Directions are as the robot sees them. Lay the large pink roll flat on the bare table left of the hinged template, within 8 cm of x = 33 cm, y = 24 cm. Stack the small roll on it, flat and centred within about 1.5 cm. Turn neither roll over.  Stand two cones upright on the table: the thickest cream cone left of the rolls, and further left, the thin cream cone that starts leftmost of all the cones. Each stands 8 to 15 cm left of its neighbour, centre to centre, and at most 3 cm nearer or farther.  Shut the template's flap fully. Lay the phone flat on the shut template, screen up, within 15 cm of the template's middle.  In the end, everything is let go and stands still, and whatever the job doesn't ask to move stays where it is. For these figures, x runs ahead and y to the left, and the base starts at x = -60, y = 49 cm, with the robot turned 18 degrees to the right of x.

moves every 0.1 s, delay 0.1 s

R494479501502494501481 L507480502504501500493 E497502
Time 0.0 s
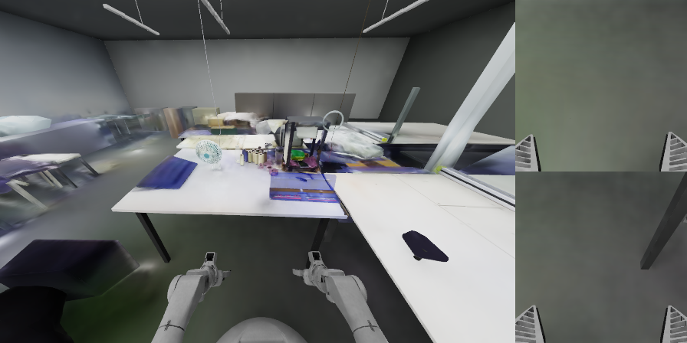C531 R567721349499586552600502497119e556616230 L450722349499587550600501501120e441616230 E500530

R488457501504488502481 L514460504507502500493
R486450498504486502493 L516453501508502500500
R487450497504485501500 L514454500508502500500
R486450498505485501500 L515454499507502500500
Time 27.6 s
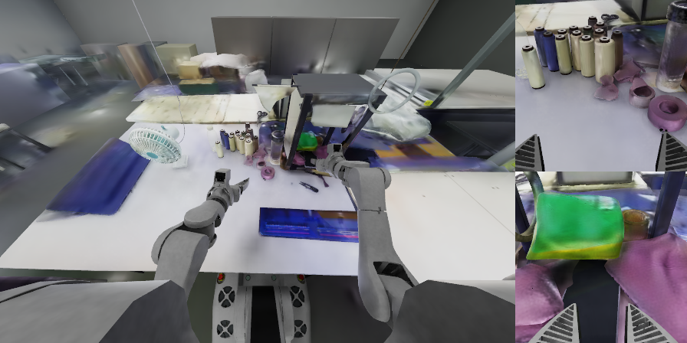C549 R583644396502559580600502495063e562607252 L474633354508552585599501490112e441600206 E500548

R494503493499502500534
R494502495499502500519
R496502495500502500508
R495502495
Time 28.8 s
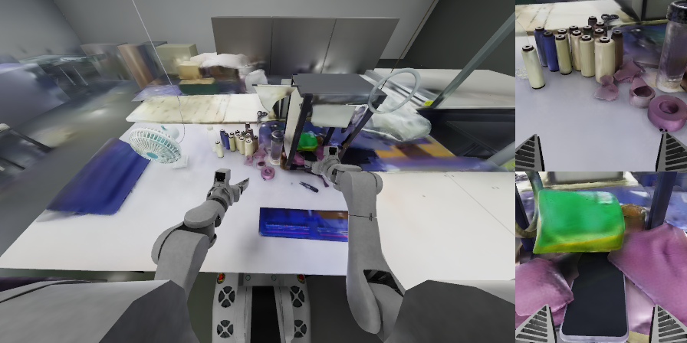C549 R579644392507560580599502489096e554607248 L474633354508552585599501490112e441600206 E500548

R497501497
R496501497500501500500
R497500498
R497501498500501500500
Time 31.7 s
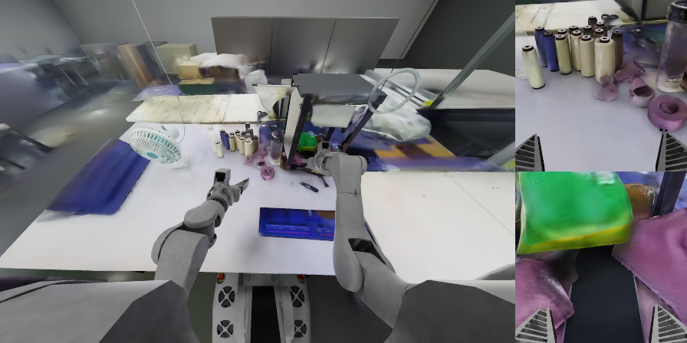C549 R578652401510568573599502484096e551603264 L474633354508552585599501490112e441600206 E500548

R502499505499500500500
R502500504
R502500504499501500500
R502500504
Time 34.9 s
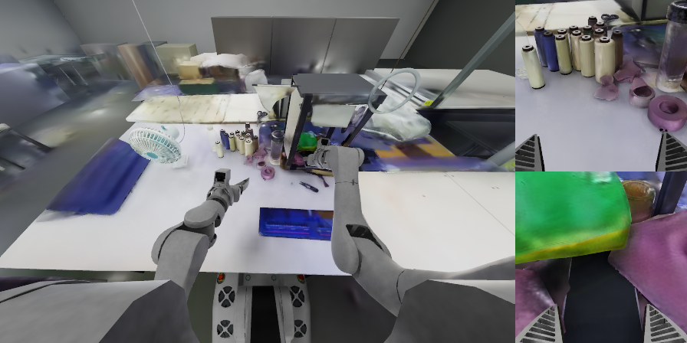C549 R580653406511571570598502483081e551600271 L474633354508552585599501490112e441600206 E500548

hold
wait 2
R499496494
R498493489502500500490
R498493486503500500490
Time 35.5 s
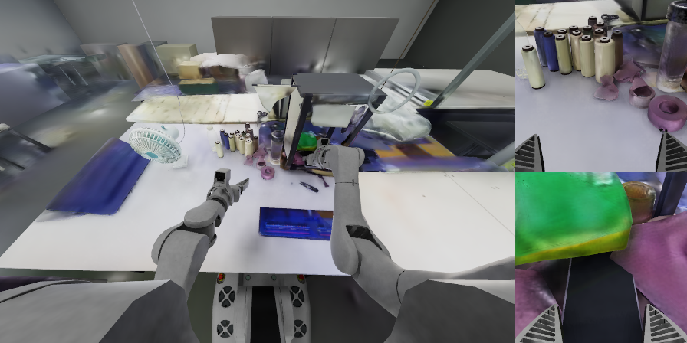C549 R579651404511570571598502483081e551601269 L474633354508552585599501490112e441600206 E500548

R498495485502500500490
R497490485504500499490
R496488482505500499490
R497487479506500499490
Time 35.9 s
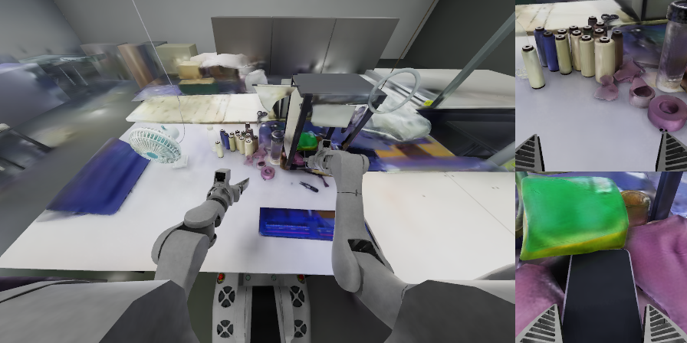C549 R578647398511566574599502483081e550603260 L474633354508552585599501490112e441600206 E500548

R498485479507500499490
R498483475509500498490
R497481471510500498490
R500491479505500499490
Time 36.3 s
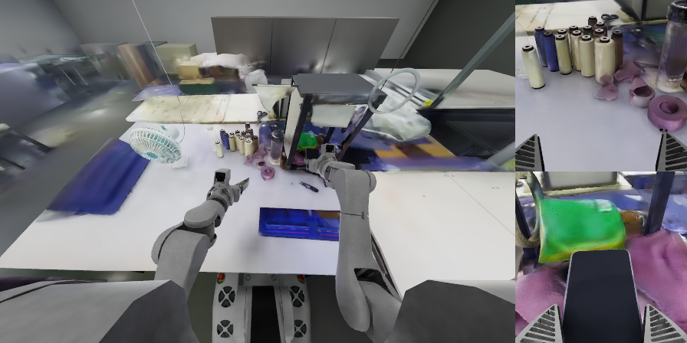C549 R576639389511556582599503484081e549606247 L474633354508552585599501490112e441600206 E500548

R502500490
R502500498
hold
hold
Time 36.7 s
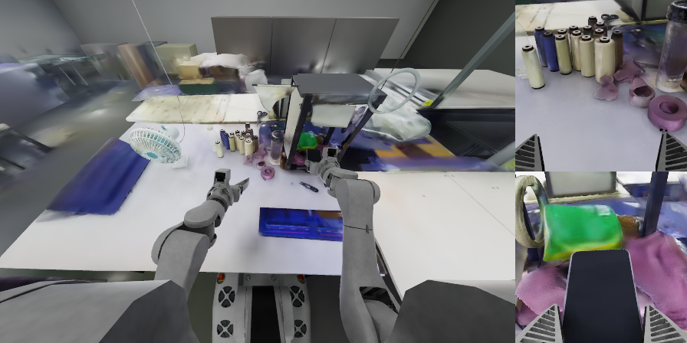C549 R576639387512555583599503484081e549606239 L474633354508552585599501490112e441600206 E500548

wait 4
R501502497e500500494
R499510487e500500483
R497519473499499499490e500499467
R494528458498498499490e501496453
R491532446497497499490e501491441
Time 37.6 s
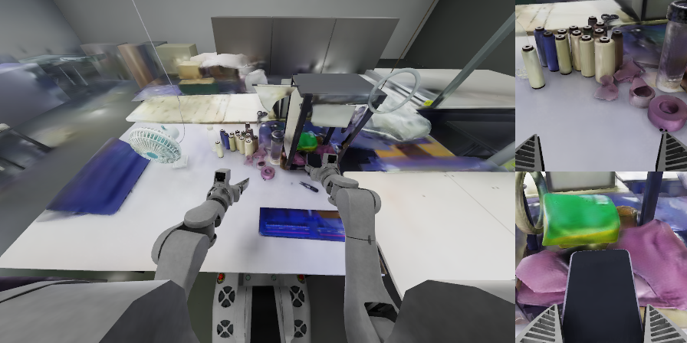C549 R576645378511555582599502485081e549604228 L474633354508552585599501490112e441600206 E500548

R489534436496497499490e501484433
R488532429496497500490e501476429
R487528424496497500490e501467427
R485522423495497500490e501460430
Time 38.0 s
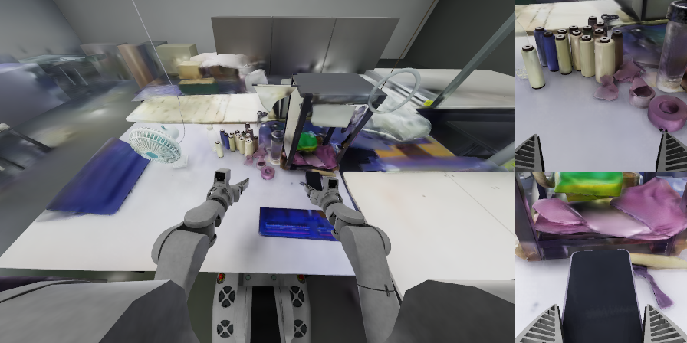C549 R571656351509559580599500489081e549596202 L474633354508552585599501490112e441600206 E500548

R485515425495496501490e501455436
R486508431496497501490e501452443
R487503439496498501490e501452453
R490500449497498501490e501457464
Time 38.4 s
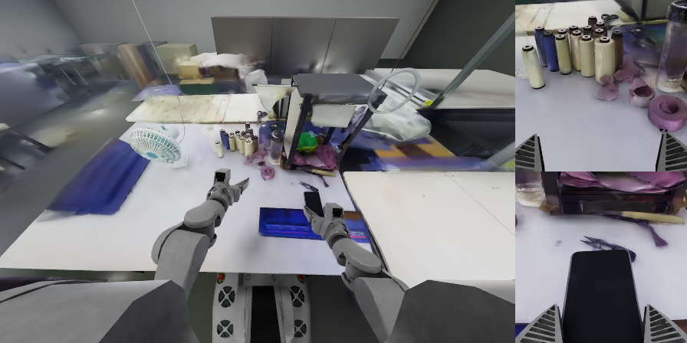C549 R566659325504563578600501493081e550580180 L474633354508552585599501490112e441600206 E500548

R493499463498498501490e500466474
R494499477e500479485
R496499490e500491494
R498499498
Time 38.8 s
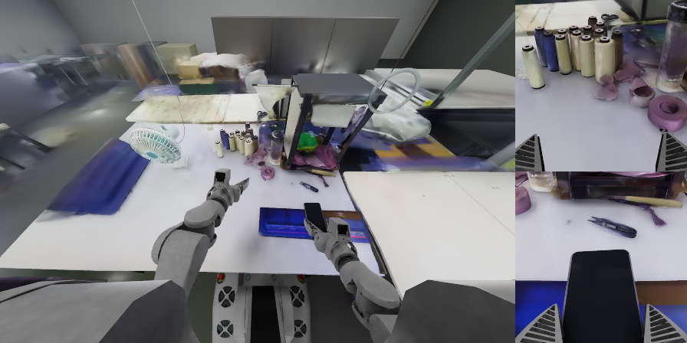C549 R564659314503565576600502495081e550570172 L474633354508552585599501490112e441600206 E500548

hold
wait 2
R499509501e500504503
R499526501e500510507
R500530501e501512508
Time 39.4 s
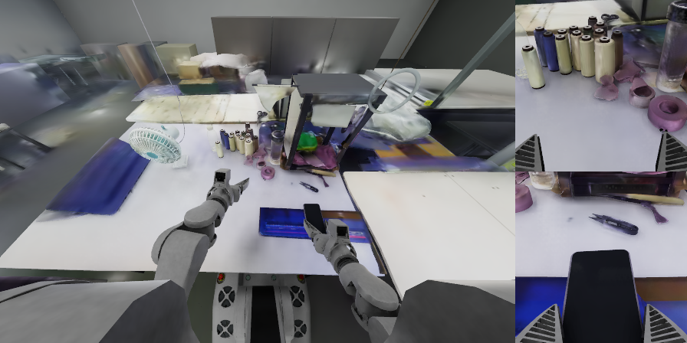C549 R564663314502565576600502495081e550570172 L474633354508552585599501490112e441600206 E500548

R501515502e501508505
R502502503
R501499503
R501499502
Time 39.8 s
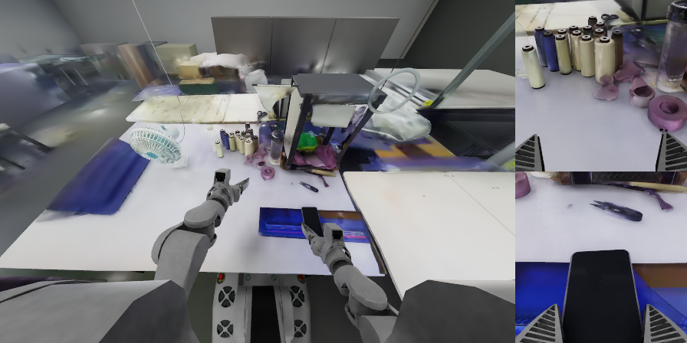C549 R564667314502564576600502495080e550572173 L474633354508552585599501490112e441600206 E500548

hold
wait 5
R501500500500500500521
R501500500500500500521
R500500500500500500519
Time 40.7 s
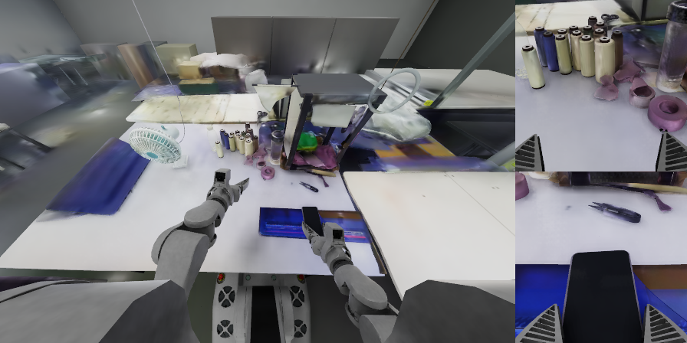C549 R564667314503564576600502495097e550572174 L474633354508552585599501490112e441600206 E500548

hold
hold
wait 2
R503481498501499500500
R507461496502498501500
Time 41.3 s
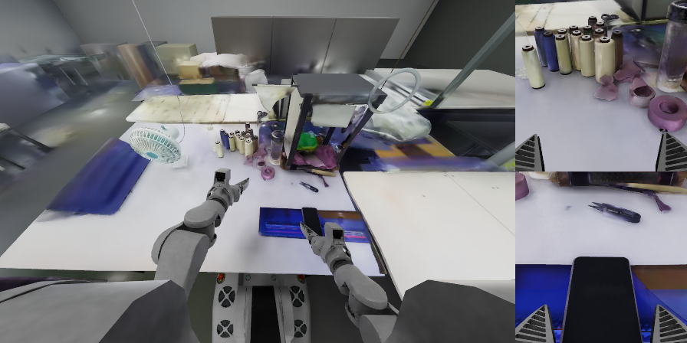C549 R565663315502563577600502495099e552571172 L474633354508552585599501490112e441600206 E500548

R520461494505493501500
R531467494508490500500
R532468495510489500500
R532469495510489500500
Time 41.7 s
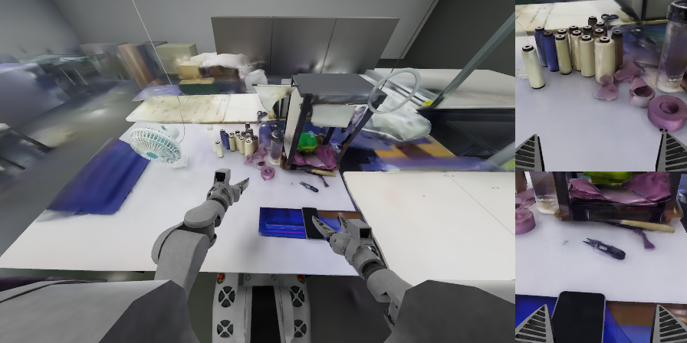C549 R577647315493554584600503507099e558566168 L474633354508552585599501490112e441600206 E500548

R518484496506494500500
R502498497
R498502497
R498502497
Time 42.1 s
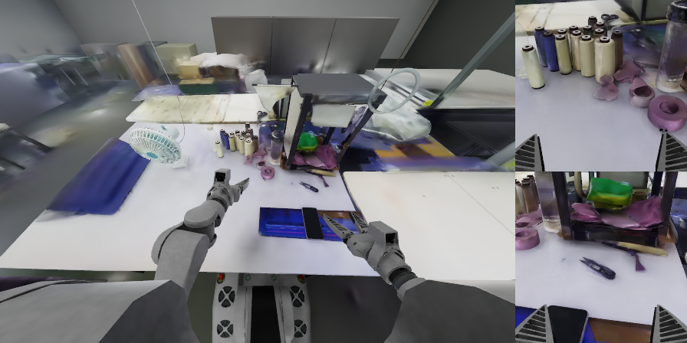C549 R582642315488549587599501512099e563564167 L474633354508552585599501490112e441600206 E500548

R498502498
R498502498
R498502498
R499501498
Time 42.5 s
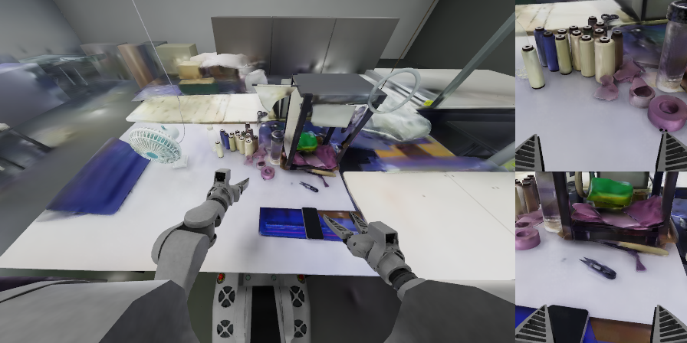C549 R581643314488549586599502513099e563564167 L474633354508552585599501490112e441600206 E500548

hold
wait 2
L500503502e503501502
L502512509499498500500e509504508
L505522518498495500500e517508517
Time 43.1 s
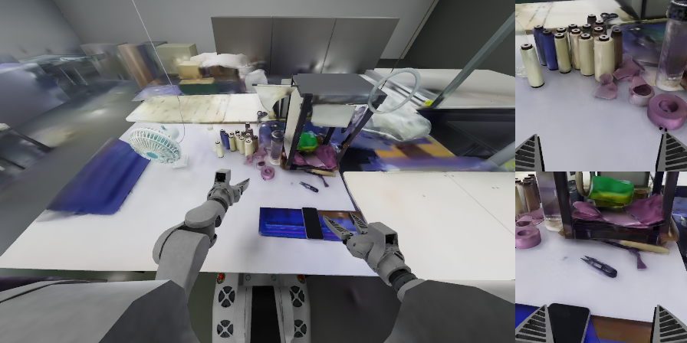C549 R581643314488549586599502513099e563564167 L475635355508553584600501490112e444601208 E500548

L510529526498494500500e525510525
L518532532498495500500e530510531
L529532536498496499500e535509536
L540528538498497499500e537506540
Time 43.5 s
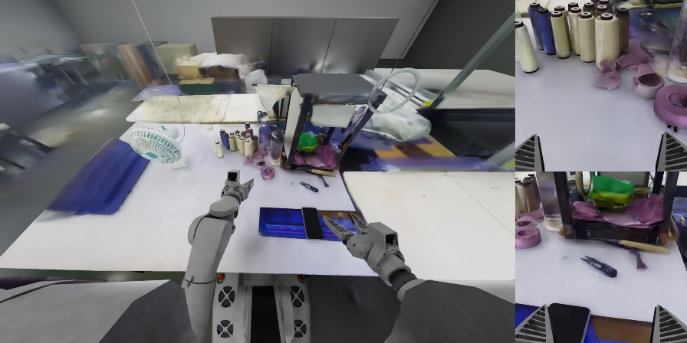C549 R581643314488549586599502513099e562564167 L482650366502557582600501497112e454604219 E500548

L549522537e537503542
L555514535500500500500e536499541
L556506530e533496538
L552499525500502500500e528494533
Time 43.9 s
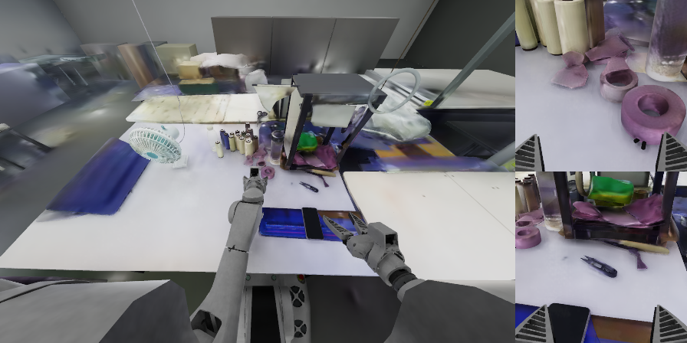C549 R581643314488549586599502513099e562564167 L503658379501559581600501498112e467605233 E500548

L541495520e521494525
L526494513e513495515
L511495506e505498506
L502497503
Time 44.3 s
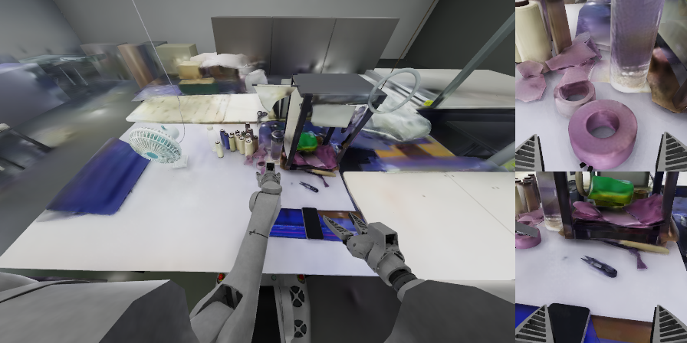C549 R581643314488549586599502513099e562564167 L515658383502559581600501496112e473603241 E500548

L500498502
L499498501
L499498501
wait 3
L501505507501501500500e497501506
L503518522e494500522
L503528531e493499535
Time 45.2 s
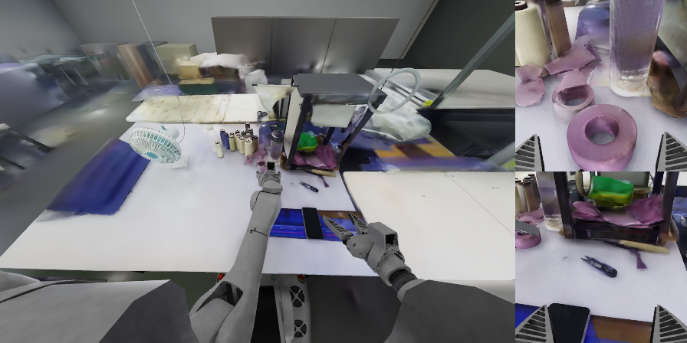C549 R581643314488549586599502513099e562564167 L515661387503558581600501496112e473603245 E500548

L501519528e495498531
L499507515e498498516
L500501505
hold
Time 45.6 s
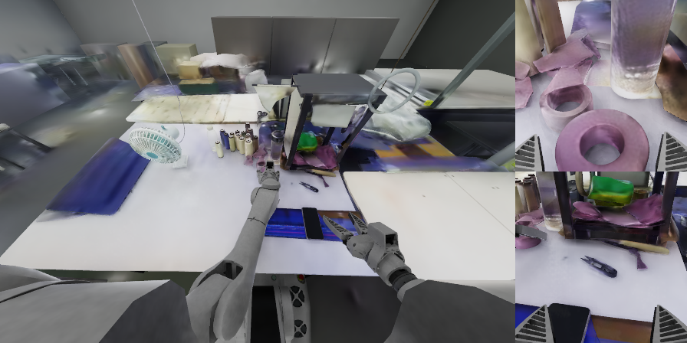C549 R581643314488549586599502513099e562564167 L515666394503558582600502496112e471603252 E500548

hold
hold
L500501500500500500460
L501500500500500500460
